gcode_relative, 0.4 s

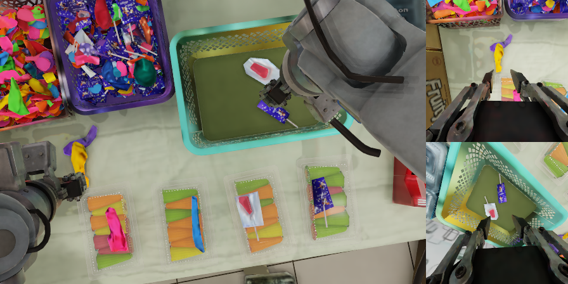R 635 -145 116, 12 9 -99, -61 80 0, 50. L 540 241 96, 19 3 -98, 0 -100 -3, 37. Camera 506 -12 783, 7 -1 -100, -19 -98 0

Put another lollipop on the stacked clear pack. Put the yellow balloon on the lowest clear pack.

T1 G91 G1 X26.4 Y-9.3 Z-7.8 A-0.3 B0.9 C3.4 S50.3
T2 G91 G1 X13.8 Y6.1 Z-2.5 A0.5 B-0.1 C-0.1 S36.8
